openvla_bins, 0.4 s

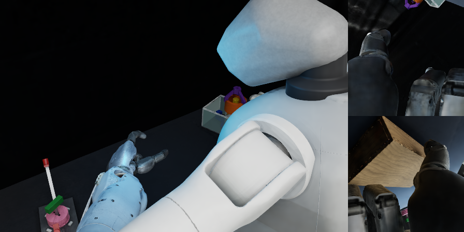R 310 167 1145, -19 94 28, 82 31 -48, 92, tips -67 -40 198, -69 -147 199, -27 -76 98, -7 -80 92, 11 -87 83. L -59 91 892, 62 -4 78, -72 -41 56, 75, tips -59 54 199, -60 143 200, -22 76 100, -3 78 94, 16 85 83. Camera 797, 0 -84 -55

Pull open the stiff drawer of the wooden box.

128 132 131 128 127 129 156 131 120 130 132 135 129 128 128 128 128 128 128 128 128 128 128 128 128 128 128 128 203 128 128 128 128 128 128 128 128 128 128 128 128 128 128 128
